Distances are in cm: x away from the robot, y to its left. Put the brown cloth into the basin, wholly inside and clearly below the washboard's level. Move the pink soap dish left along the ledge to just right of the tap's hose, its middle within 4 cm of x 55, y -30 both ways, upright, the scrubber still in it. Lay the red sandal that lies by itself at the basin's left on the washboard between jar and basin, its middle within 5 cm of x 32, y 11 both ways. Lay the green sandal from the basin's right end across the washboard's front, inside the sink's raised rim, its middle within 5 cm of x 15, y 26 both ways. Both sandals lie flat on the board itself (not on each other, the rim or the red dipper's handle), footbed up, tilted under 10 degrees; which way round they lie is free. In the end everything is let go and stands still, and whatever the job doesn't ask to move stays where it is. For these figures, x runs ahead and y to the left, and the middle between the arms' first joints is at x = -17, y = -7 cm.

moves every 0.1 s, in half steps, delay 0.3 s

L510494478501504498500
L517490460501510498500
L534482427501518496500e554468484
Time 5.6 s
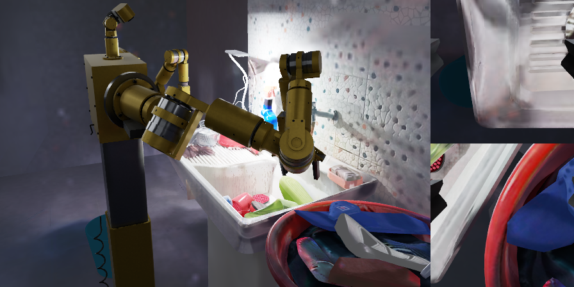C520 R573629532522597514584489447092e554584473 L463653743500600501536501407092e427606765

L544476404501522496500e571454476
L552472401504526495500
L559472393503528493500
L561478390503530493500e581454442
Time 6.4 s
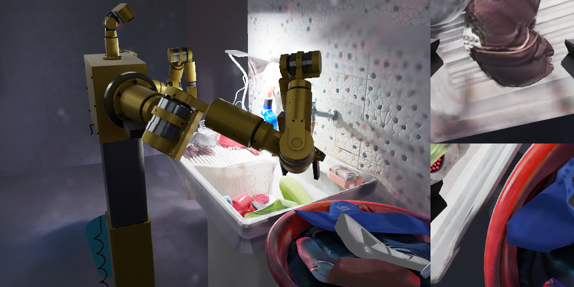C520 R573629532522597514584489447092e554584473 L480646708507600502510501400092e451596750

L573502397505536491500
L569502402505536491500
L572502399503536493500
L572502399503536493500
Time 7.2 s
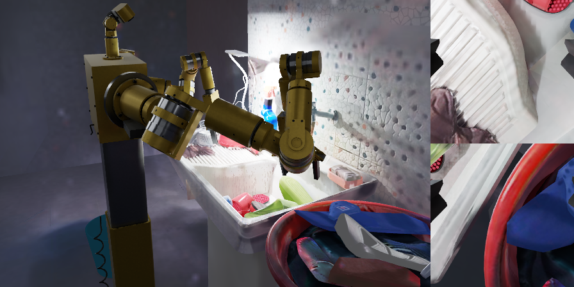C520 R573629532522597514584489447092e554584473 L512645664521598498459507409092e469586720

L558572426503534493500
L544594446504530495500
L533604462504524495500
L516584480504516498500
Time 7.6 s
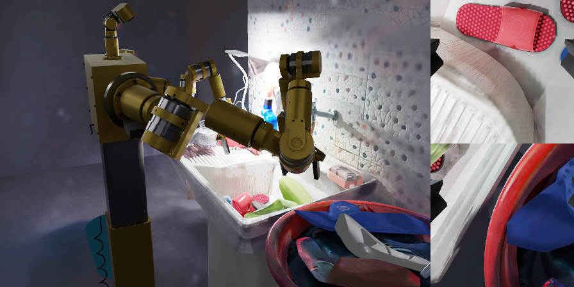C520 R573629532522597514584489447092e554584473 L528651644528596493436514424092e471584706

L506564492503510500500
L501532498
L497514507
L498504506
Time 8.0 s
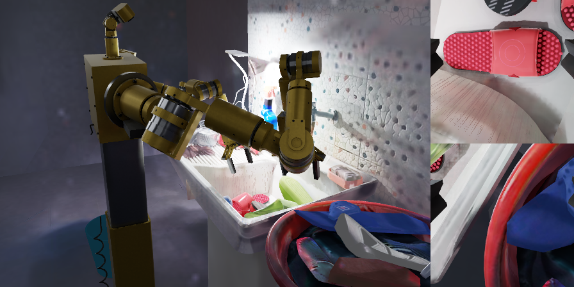C520 R573629532522597514584489447092e554584473 L535669635531595490426518436092e469591700

L499502504
L499502504
L499504507
L499502504
hold
L500524503
L498546506
L492580509
L491604511502498501500
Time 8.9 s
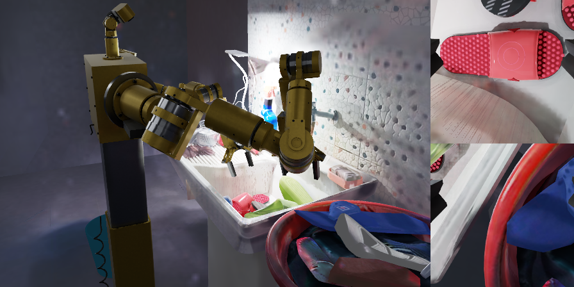C520 R573629532522597514584489447092e554584473 L535673635531595490425518437092e468594700

L487606513
L488598508
L492574506
L492554504
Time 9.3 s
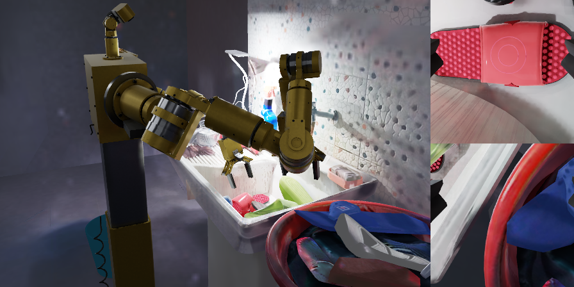C520 R573629532522597514584489447092e554584473 L535688636531595490425518436092e466601700

L496540502
L497534500
L497520500500500500460
L497506500502500501460
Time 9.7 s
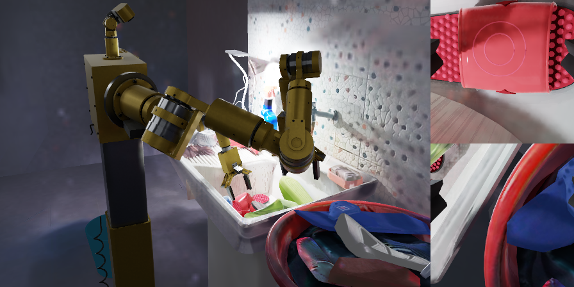C520 R573629532522597514584489447092e554584473 L534702638531595491425518436092e462607699

L498502499500500500460e506492499
L498500499500500500460
L500500503500500500460
L500500500500500500460
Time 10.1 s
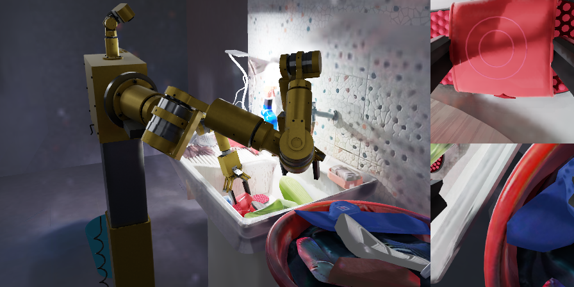C520 R573629532522597514584489447092e554584473 L534705638531595491425518436074e462608698

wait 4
L495500509500512500490
L490498518500526500490
L492486522500524500490
L497474523500516500490
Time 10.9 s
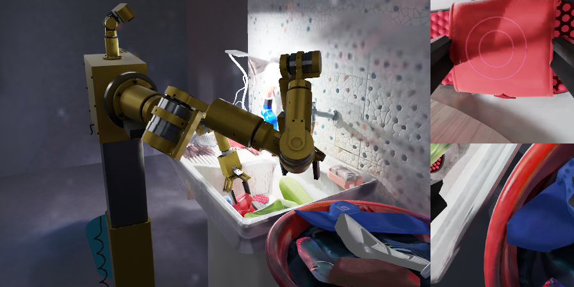C520 R573629532522597514584489447092e554584473 L534705637531595490424518438073e462607699

L496436517500514500490
L500400516500514500490
L506378512498512499490
L507366511500510497490
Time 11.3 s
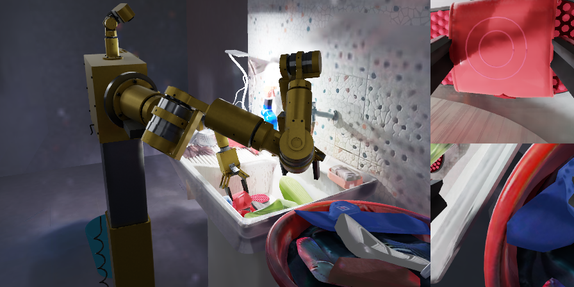C520 R573629532522597514584488447092e554584473 L531702641528595486415518451073e463606707

L506362512500508497490
L504362514500508497490
L493386541501508498490
L484402564501506498490
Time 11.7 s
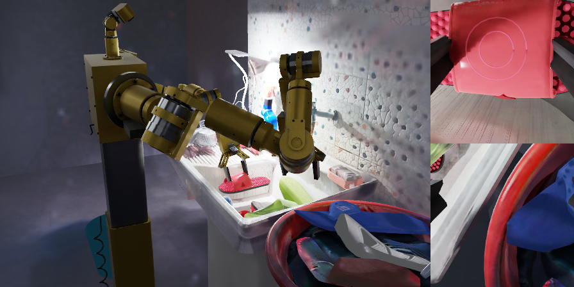C520 R573629532522597514584489447092e554584473 L530677643526595484411517459073e467595714

L471442595
L463470615501502498490
L456492627
L455500626502500501490
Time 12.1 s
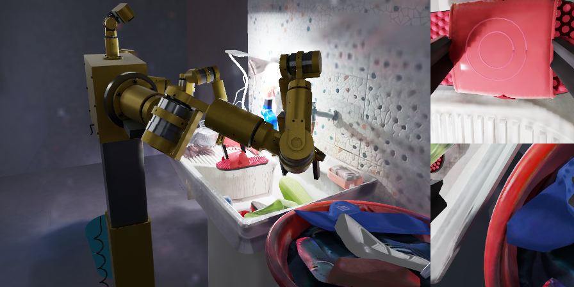C520 R573629532522597514584489447092e554584473 L526656653525595483409518464073e468584724

L463518599e450528571
L475532572502500501490e458534548
L485546534
L496550512
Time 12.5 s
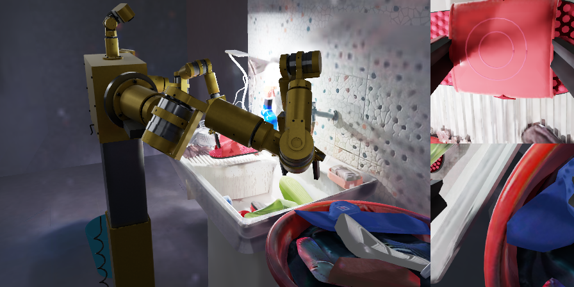C520 R573629532522597514584489447092e554584473 L517654680525595484408519465073e458587744

L496540502
L494528501
L497512500
L497504500
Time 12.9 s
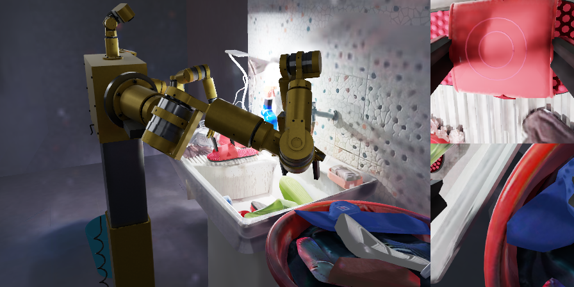C520 R573629532522597514584489447092e554584473 L516662683525596484408518466073e454592749

L500500500500500500514
L500500500500500500514
L500500500500500500513
L500500500500500500505
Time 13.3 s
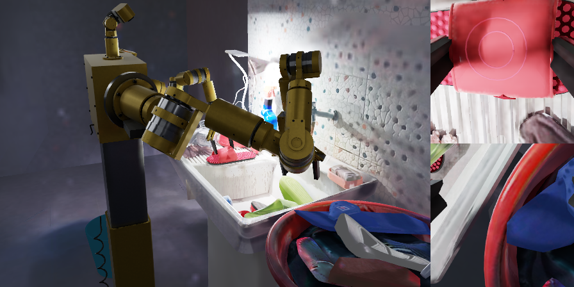C520 R573629532522597514584489447092e554584473 L515665683524596484408518466073e453594749

hold
hold
hold
hold
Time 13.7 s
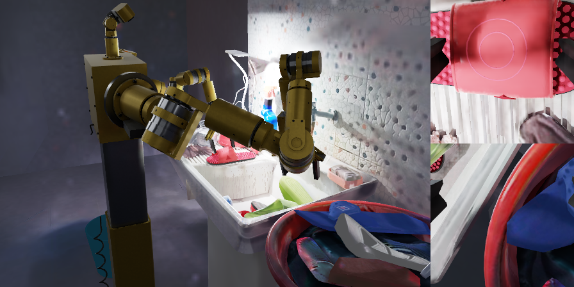C520 R573629532522597514584489447092e554584473 L515665683525596484408518466085e453593749

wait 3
L500476500
L500452500
L498430506500488500500
L491418511499476502500
L485434519496462502500
L477458528495450503500
L469474534495444506500
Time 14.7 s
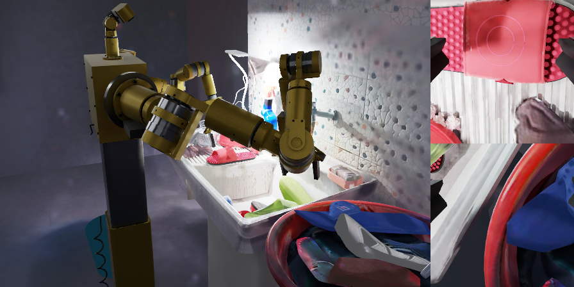C520 R573629532522597514584489447092e554584473 L514655685524596486410516459085e454589749

L467478538497438507500
L466478539497436507500e500504500
L466478539495436506500e498508499
L462482534494436508505
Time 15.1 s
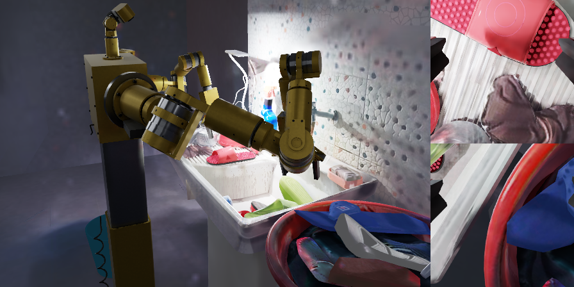C520 R573629532522597514584489447092e554584473 L508647691524597492433510427085e455585750

L463482537494436508505
L467480535495440506505
L469480534495442506500
L479484526496458505500
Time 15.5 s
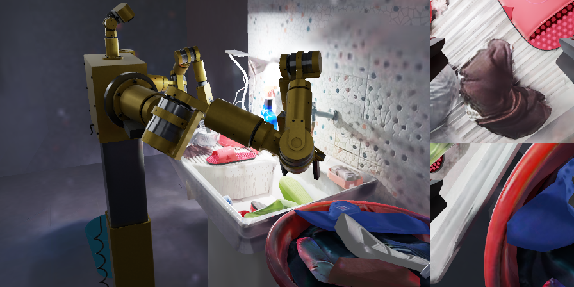C520 R573629532522597514584489447092e554584473 L500643700520598499477504403087e455585751

L485490519497472503500
L492496509499486502500e500508497
Le502510494
hold
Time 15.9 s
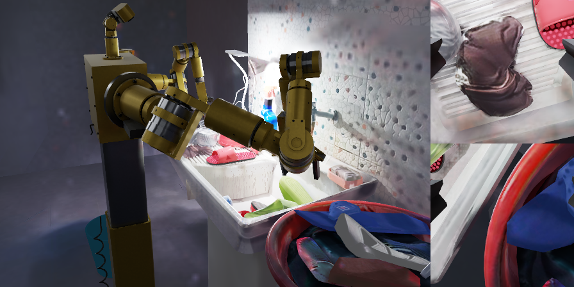C520 R573629532522597514584489447092e554584473 L493640706515599503517500401089e454583752

hold
hold
L489516501499496504500
L477534502498494506500
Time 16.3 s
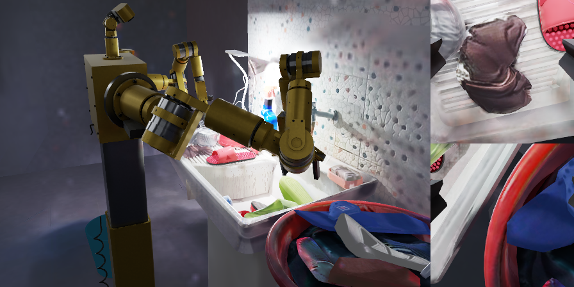C520 R573629532522597514584489447092e554584473 L494639707515599503518500402089e453585752

L459560506496490512500
L447578508496484517500
L448590507497486516500
L457592506497490513500
L469578506498492509500e466558501
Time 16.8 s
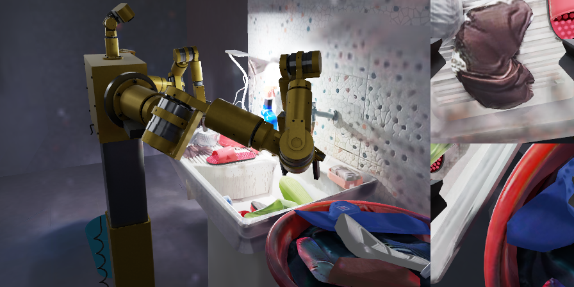C520 R573629532522597514584489447092e554584473 L488647707509600501524499403089e451589754

L483560505e475548495
L490534497
L493512499
hold
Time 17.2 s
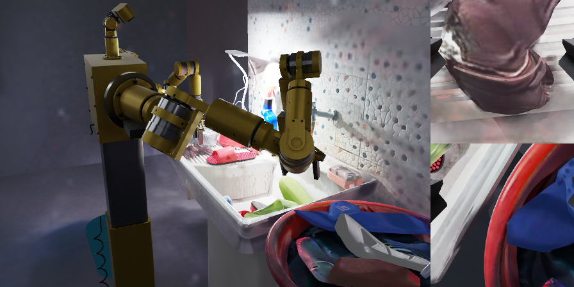C520 R573629532522597514584489447092e554584473 L482664709502600500531499405089e444600755

hold
L502520501500502503500
L502540504
L497546503
L494542501
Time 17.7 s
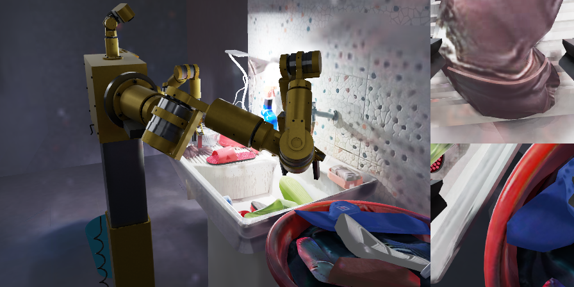C520 R573629532522597514584489447092e554584473 L481667709501600500531499405089e442603755

L494524501
L496508502
hold
hold
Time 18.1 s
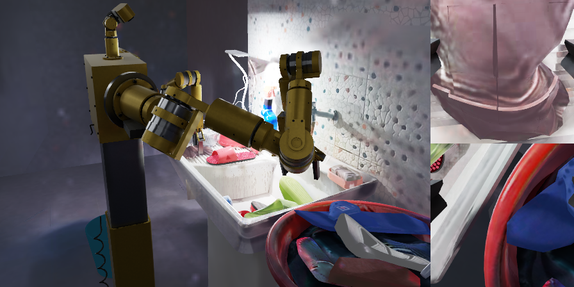C520 R573629532522597514584489447092e554584473 L482675709501600500530499405092e440606755

hold
hold
hold
L497500500500502500491
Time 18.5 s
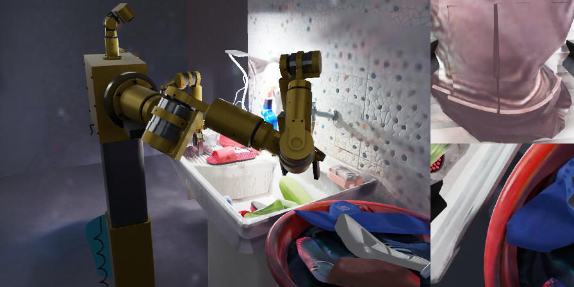C520 R573629532522597514584489447092e554584473 L482675709501600500530499405093e440606755

L497500500500504497491
L499500502501502498492
L497502503502500501495
hold
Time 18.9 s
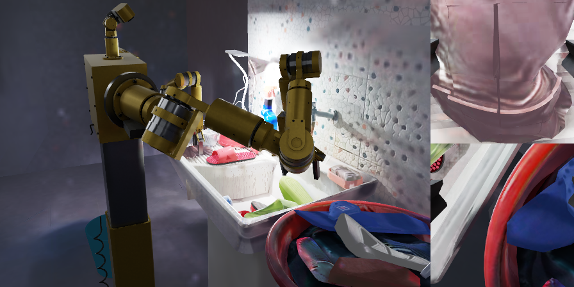C520 R573629532522597514584489447092e554584473 L481675709501600500529499404091e440606755

hold
hold
L500500500500500500506
hold
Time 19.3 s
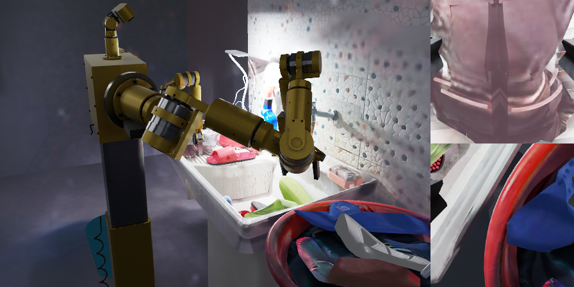C520 R573629532522597514584489447092e554584473 L481675709502600500529499404089e439606755

hold
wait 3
L500498500500498500490
L500494500
L500492500499500502486
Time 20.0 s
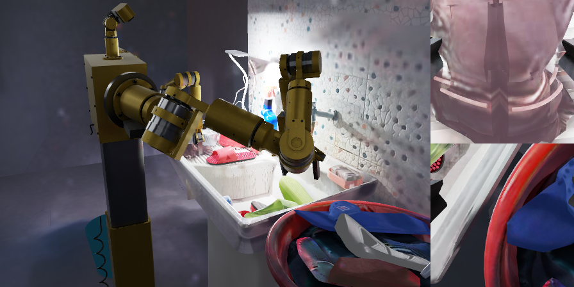C520 R573629532522597514584489447092e554584473 L481675709502600500529499404089e439606755

L500494500499500502490
L500494500500500500485
L500492500500500500486
L501492498500500500478e501508493
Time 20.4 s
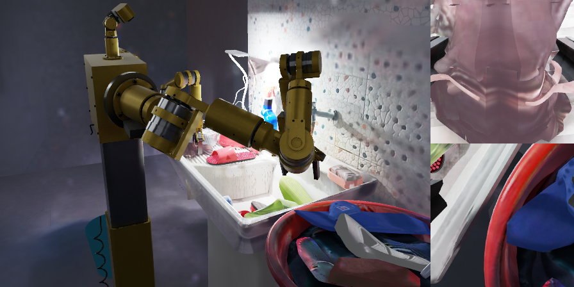C520 R573629532522597514584489447092e554584473 L481674709501600500530499404080e440606755

L501492498500500500481e502510491
L498494496498500499476
L498494499500500500484
L500494500500500500460
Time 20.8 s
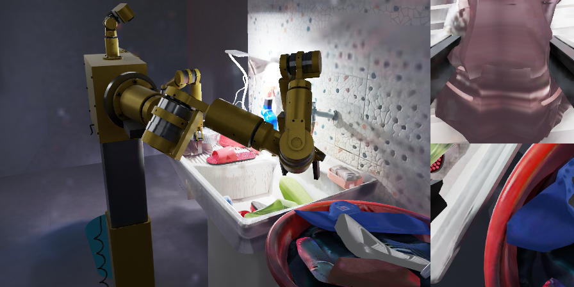C520 R573629532522597514584489447092e554584473 L481672709501600500530500404058e440606755

L501496498500500500460
L500498500500500500460
L500500500500500500460
L500500500500500500461
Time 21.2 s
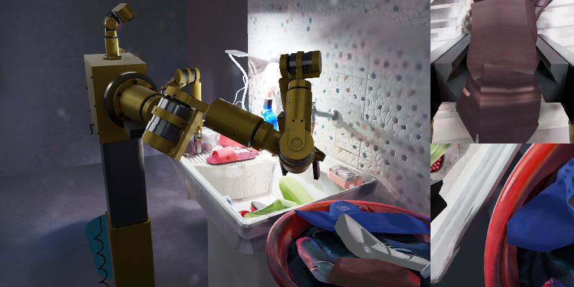C520 R573629532522597514584489447092e554584473 L481671709501600500529500404041e441606754

L500500500500500500461
hold
hold
hold
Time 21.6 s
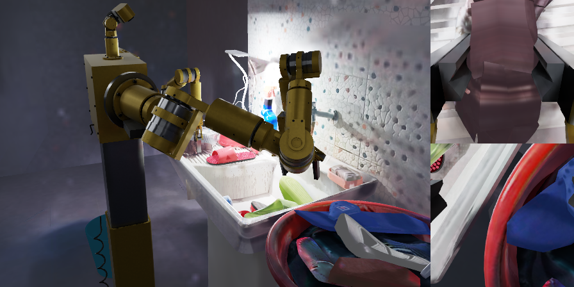C520 R573629532522597514584489447092e554584473 L481671709501600500529500404039e441606754

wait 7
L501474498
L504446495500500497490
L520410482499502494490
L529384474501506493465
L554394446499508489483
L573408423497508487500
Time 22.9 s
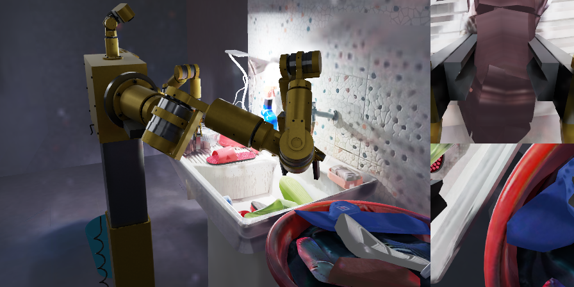C520 R573629532522597514584488447092e554584473 L481662708501600500529499404017e446601752

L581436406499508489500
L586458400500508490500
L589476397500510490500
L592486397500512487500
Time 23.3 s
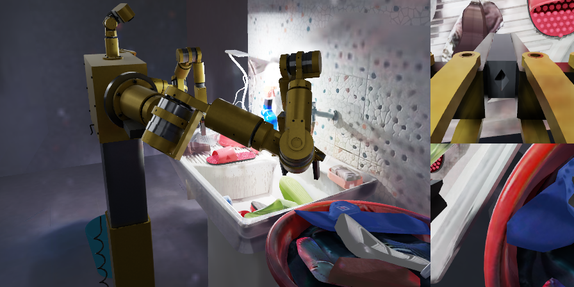C520 R573629532522597514584488447092e554584473 L491645697507600499525497403000e458590744

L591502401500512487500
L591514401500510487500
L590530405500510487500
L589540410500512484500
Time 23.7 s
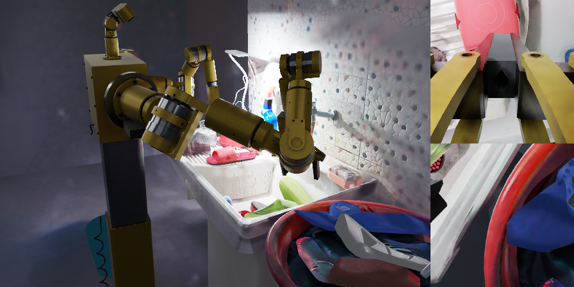C520 R573629532522597514584488447092e554584473 L511641676515599498518495402000e468583727

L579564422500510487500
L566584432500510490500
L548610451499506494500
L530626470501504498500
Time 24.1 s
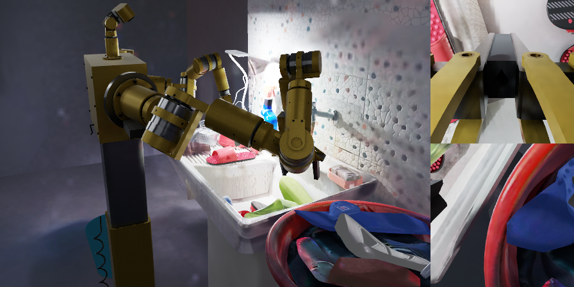C520 R573629532522597514584488447092e554584473 L531647657526596496509493401000e471583712

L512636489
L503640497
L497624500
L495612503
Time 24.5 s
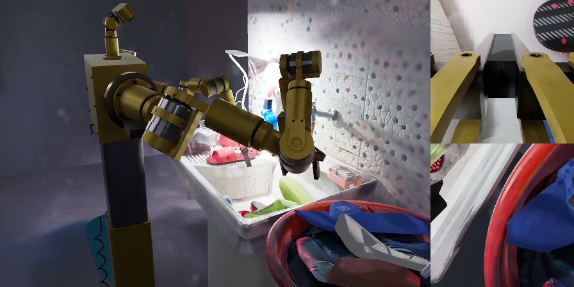C520 R573629532522597514584488447092e554584473 L542672647531595494504493400000e468593703

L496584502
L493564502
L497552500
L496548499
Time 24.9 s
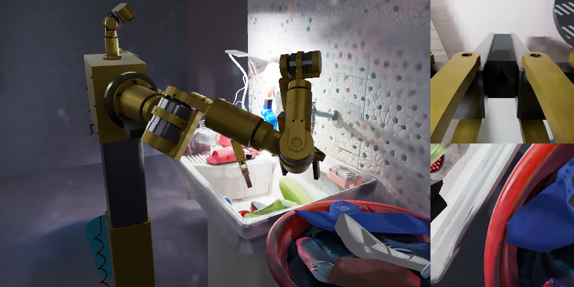C520 R573629532522597514584488447092e554584473 L543693647530595494504493400000e465602700

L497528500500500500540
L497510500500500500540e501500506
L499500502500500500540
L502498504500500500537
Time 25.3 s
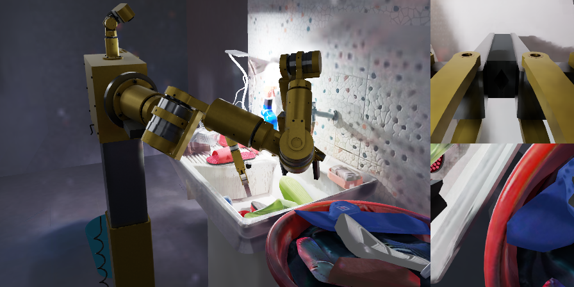C520 R573629532522597514584488447092e554584473 L542703647530595494504493400003e463606697

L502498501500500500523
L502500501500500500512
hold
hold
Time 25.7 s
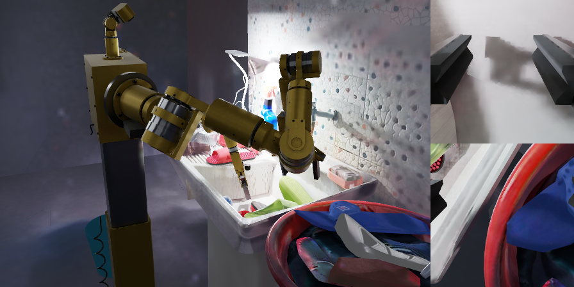C520 R573629532522597514584488447092e554584473 L541704647530595494504493400061e463606697

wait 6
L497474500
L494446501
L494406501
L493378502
